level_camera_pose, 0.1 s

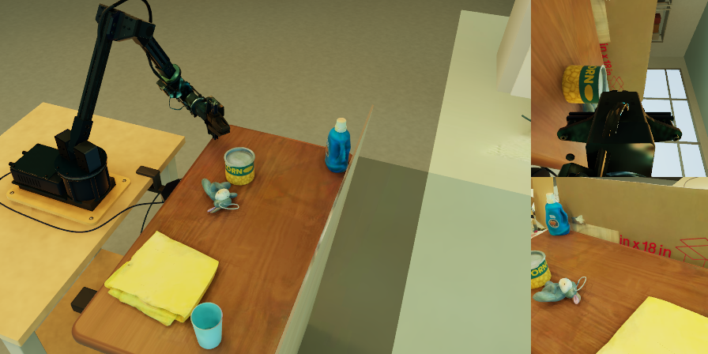R -90 643 871, 62 9 -78, 5 -100 -8, 4. Camera 730, 0 67 74, 100 0 0
R478661468562509422505400492004

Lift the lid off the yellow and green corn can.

R477666468561510421506401492013
